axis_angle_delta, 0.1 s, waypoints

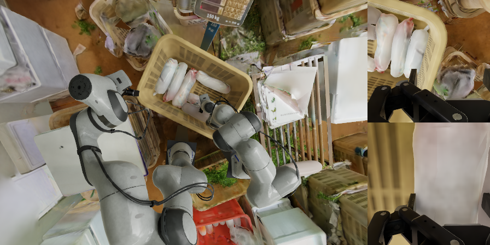R 323 63 -269, 0 0 -100, -93 36 0, 87. L 382 519 287, 0 -1 -100, 11 99 -1, 87. Camera 391 242 1051, -18 -2 -98, 9 -100 0

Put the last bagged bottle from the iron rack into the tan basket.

right position: -0.1 0.0 5.4; rotation: -0.17 0.87 0.46 0.3; gripper: 8.8
left position: 0.0 0.0 0.0; rotation: -0.22 -0.39 -0.89 0.2; gripper: 8.8
